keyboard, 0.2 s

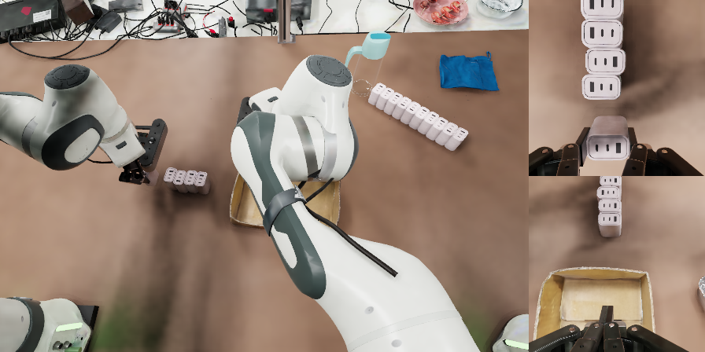R -45 647 353, -34 94 6, 17 0 99, 0. L -350 713 391, 0 100 1, -14 1 -99, 44. Camera 782, -5 89 46, 100 5 0

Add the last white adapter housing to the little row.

L> d1 f1 s1 x40
